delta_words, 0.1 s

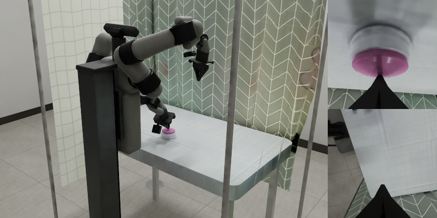R 160 450 1644, -11 99 9, 81 4 59, 0. L 24 767 1822, 27 85 45, -87 2 49, 0. Camera 824, 0 34 94, 100 0 0

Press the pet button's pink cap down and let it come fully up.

L right 1 up 23 away 4 tipaway 1
